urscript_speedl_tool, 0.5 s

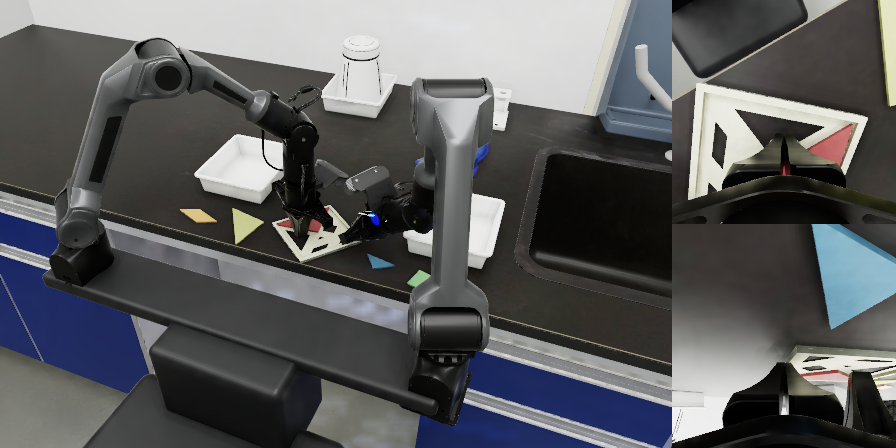R 44 708 886, -47 65 60, -78 0 -62, 0. L -69 715 883, -1 100 0, -65 -1 76, 0. Camera 730, 0 62 78, 100 0 0

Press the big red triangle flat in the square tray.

speedl(in_tool([0.000, 0.000, 0.000, 0.00, 0.00, 0.00]), a=5) # right
rq_move(255) # right
speedl(in_tool([-0.003, 0.002, 0.001, 0.00, 0.00, 0.00]), a=5) # left
rq_move(255) # left
